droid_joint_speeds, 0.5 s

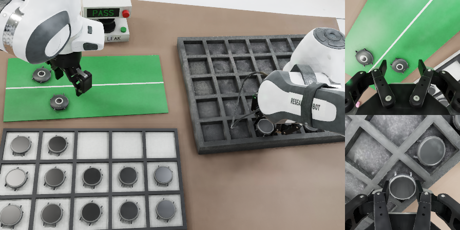R joints -3 -3 3 -142 0 139 43, 467 -394 44, 0 0 -100, -66 -75 0, 46. L joints -32 19 1 -108 0 127 14, 556 119 64, 1 0 -100, -66 -75 0, 70. Camera 3 -1 858, 51 -15 -85, -4 -99 15

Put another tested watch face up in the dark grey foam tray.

[0.00, 0.00, 0.00, 0.00, 0.00, 0.00, 0.00, 0.93, 0.00, 0.00, 0.00, 0.00, 0.00, 0.00, 0.00, 0.20]
